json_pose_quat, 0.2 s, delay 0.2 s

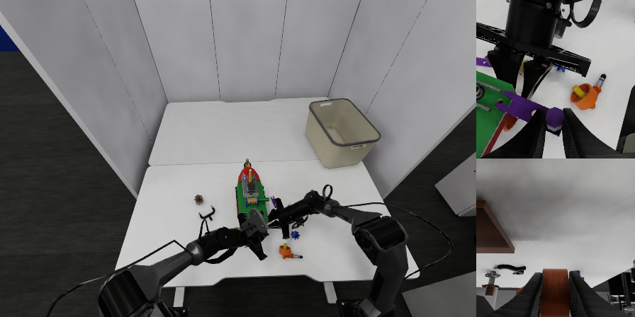R 313 -43 84, -3 71 -70, -100 -4 0, 22. L 239 -12 175, 31 -66 -69, -91 -41 -2, 14. Camera -45 70 929, 65 0 -76, -3 -100 -3
{"right": {"position": [0.313, -0.043, 0.084], "rotation": [0.268, -0.667, 0.638, 0.276], "gripper": 0.022}, "left": {"position": [0.239, -0.012, 0.175], "rotation": [0.209, 0.770, -0.501, 0.337], "gripper": 0.014}}

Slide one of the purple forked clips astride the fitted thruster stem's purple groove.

{"right": {"rotation": [0.269, -0.666, 0.638, 0.276], "gripper": 0.000}, "left": {"position": [0.243, -0.013, 0.166], "rotation": [0.215, 0.773, -0.499, 0.329], "gripper": 0.000}}
